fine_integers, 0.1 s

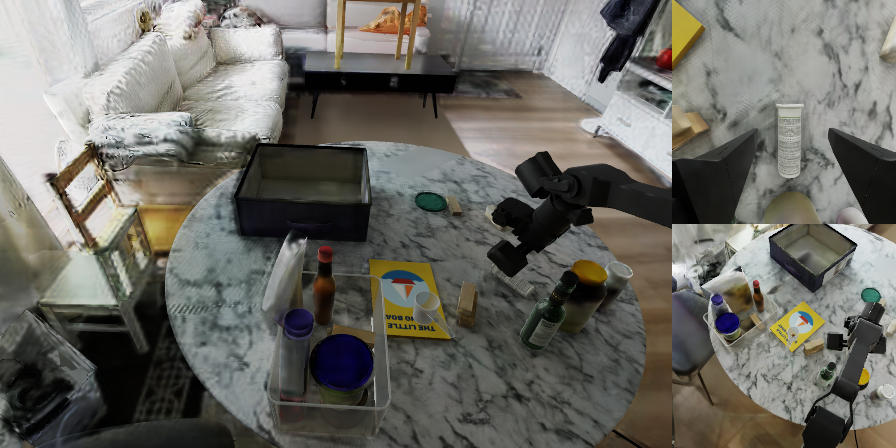R 495 -207 70, 28 -14 -95, -3 -99 14, 64. Camera 289 462 608, 59 -51 -62, -63 -77 4
49514,-20707,7044,29676,-104,4206,6405

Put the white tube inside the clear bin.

49510,-20777,7034,29622,-166,4231,6322
